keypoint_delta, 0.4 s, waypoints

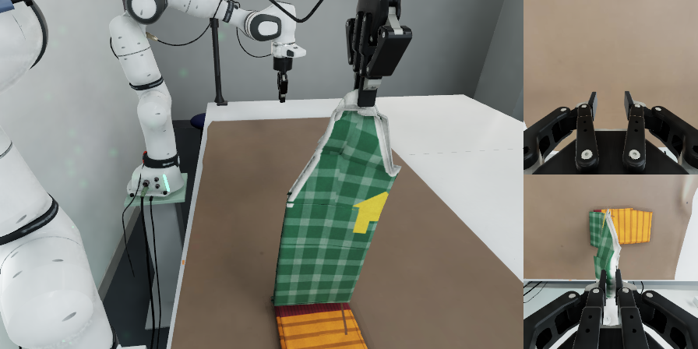R 129 120 417, 0 100 0, 9 0 -100, 12. L 81 394 1326, 0 100 0, 5 0 -100, 41. Camera 595, 0 49 87, 100 0 0

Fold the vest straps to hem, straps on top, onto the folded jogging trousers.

R501501501501501487499501511 L500500500499500505500500496
